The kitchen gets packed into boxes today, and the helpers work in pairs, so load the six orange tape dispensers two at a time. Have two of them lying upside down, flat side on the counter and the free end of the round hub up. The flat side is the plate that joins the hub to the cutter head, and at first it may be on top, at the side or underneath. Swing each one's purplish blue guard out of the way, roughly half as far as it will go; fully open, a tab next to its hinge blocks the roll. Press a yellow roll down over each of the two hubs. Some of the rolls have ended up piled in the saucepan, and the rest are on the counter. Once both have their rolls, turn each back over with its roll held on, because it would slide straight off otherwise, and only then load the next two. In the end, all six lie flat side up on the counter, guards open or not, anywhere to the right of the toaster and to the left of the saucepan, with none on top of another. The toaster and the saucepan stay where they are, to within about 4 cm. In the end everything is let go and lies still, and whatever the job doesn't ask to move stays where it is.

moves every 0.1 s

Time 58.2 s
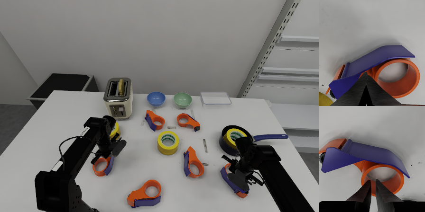C546 R594683320511599511426501567005 L443682335499600499454499411000

R499498488494499506495
R499498486493499506500
R499499486493499506500
R499498486493499506500
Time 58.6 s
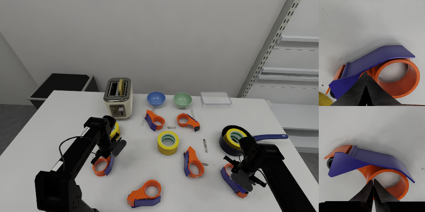C546 R594683317505600505425501567000 L443682335499600499454499411000

R499498488494499506500
R498498491496499504500
R498498494498499502500
R498498495
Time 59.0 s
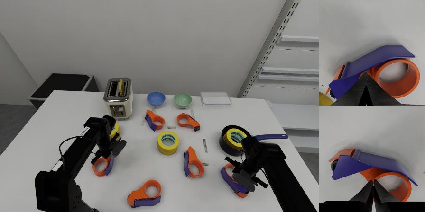C546 R594683315502600501425501566000 L443682335499600499454499411000

R498498495
R498498495
R498498495
R498498495
R498499496
R499499497
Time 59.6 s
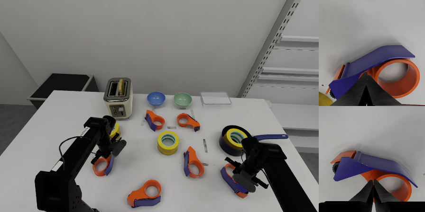C546 R594682314501600500425501566000 L443682335499600499454499411000

hold
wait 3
R503510501 L491506505
R507519503 L483513511
R505522504 L484518511
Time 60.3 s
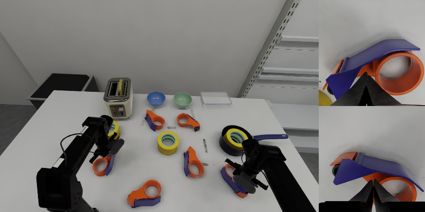C546 R595687314500600499425501566000 L439685337499600498455498411000

R501520504 L491521506
R490512503 L504515497
R482505502 L513509492
R478502501 L518504487
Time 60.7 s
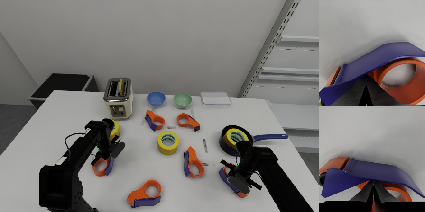C546 R591690315501600500424501564000 L441690335499600498454498411000

R478502501 L518502486
R479501503 L516501484
R480501504 L515500484
R487486505500503501514 L508486490501499500514
